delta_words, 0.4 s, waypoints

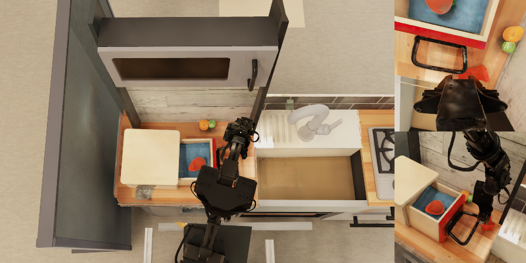R 97 998 288, 2 100 0, -23 0 97, 28. Camera 1062, -2 95 31, 100 2 0

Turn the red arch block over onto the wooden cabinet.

R right 13 down 19 away 6 ccw 8 tipleft 1 close 1
